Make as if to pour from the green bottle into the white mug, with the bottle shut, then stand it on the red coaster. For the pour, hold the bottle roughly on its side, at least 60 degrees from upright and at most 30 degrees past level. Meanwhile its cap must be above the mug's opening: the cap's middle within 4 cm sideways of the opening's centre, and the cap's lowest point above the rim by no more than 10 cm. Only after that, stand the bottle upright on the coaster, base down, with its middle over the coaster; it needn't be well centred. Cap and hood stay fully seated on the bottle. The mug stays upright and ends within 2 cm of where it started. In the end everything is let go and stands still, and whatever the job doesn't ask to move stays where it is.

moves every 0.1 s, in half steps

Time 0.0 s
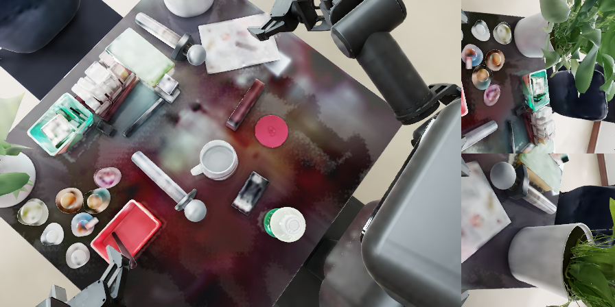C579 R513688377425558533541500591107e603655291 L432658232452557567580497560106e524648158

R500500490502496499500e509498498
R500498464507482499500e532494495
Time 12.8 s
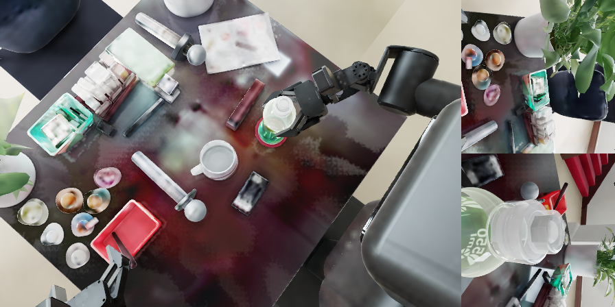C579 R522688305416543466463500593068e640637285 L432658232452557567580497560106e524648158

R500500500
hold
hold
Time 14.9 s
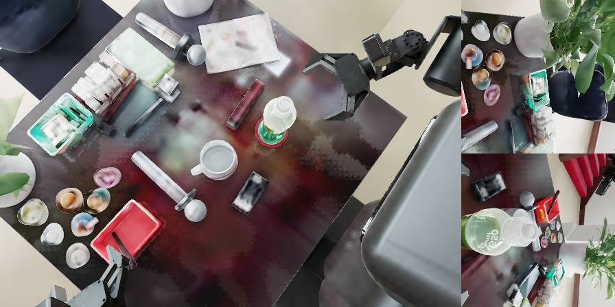C579 R540672313416543467463500593107e652623282 L432658232452557567580497560106e524648158

hold
hold
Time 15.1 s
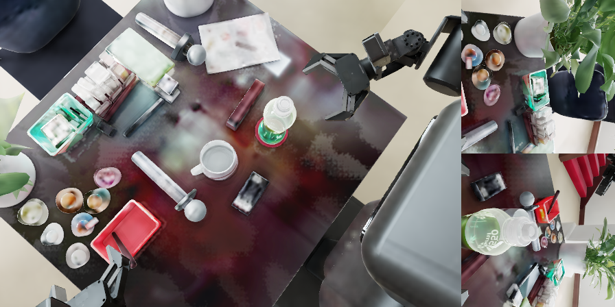C579 R540672313416543467463500593107e652623282 L432658232452557567580497560106e524648158

hold
hold
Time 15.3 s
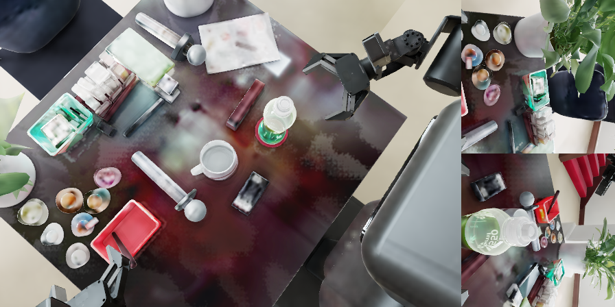C579 R540672313416543467463500593107e652623282 L432658232452557567580497560106e524648158

hold
hold
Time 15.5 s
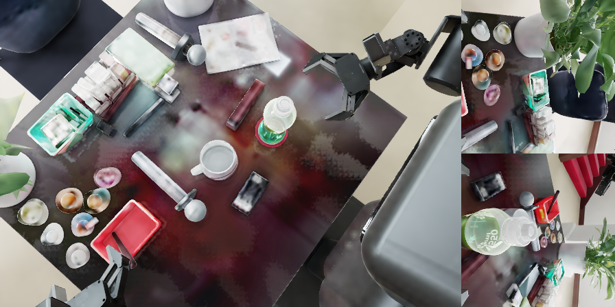C579 R540672313416543467463500593107e652623282 L432658232452557567580497560106e524648158

hold
hold
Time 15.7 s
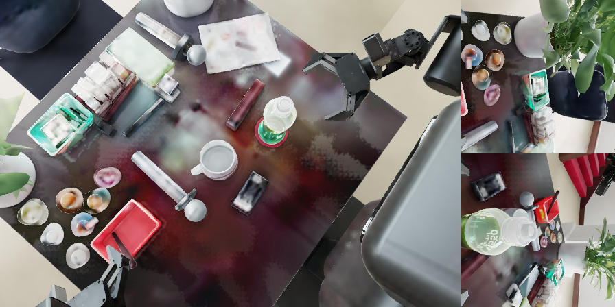C579 R540672313416543467463500593107e652623282 L432658232452557567580497560106e524648158

hold
hold
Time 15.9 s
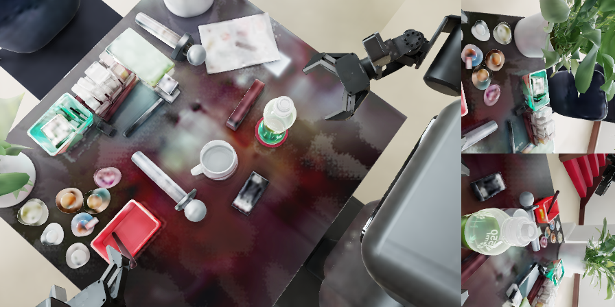C579 R540672313416543467463500593107e652623282 L432658232452557567580497560106e524648158

hold
hold
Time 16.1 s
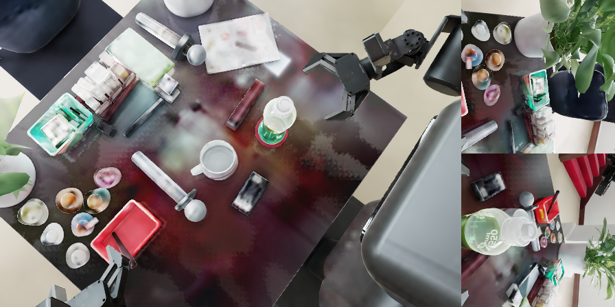C579 R540672313416543467463500593107e652623282 L432658232452557567580497560106e524648158

done
